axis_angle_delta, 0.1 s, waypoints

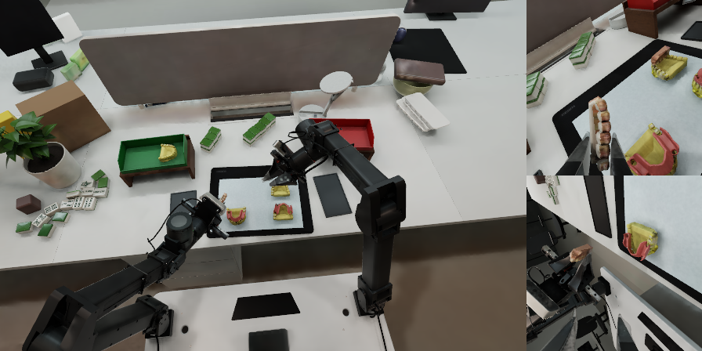R 338 -47 180, -20 81 -56, -13 -59 -80, 31. L 305 116 125, 78 -52 -34, -62 -73 -30, 15. Camera -86 -1 887, 53 -3 -84, -9 -100 -2

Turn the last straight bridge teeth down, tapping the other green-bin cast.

right position: -1.2 1.6 0.8; rotation: -0.05 0.88 -0.47 14.5; gripper: 3.1
left position: -0.6 -3.0 1.5; rotation: 0.06 -0.68 -0.73 16.0; gripper: 1.0
